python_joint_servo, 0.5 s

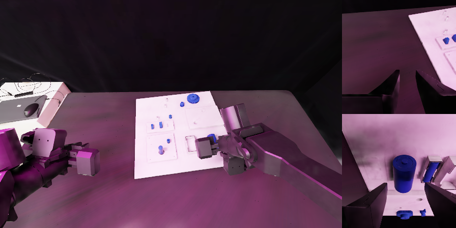R joints 15 102 68 -27 3 -175, 416 -150 63, 48 7 -88, -15 99 0, 45. L joints 10 73 51 -19 14 12, 369 273 161, 76 -11 -64, -15 -99 0, 20. Camera 185 7 548, 60 1 -80, -1 -100 -3
right.servo_j([0.261, 1.780, 1.183, -0.471, 0.050, -3.053])
right.gripper.move(0.045)
left.servo_j([0.173, 1.271, 0.883, -0.336, 0.244, 0.216])
left.gripper.move(0.020)

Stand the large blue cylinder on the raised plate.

right.servo_j([0.252, 1.879, 1.182, -0.375, 0.047, -3.062])
right.gripper.move(0.046)
left.gripper.move(0.021)
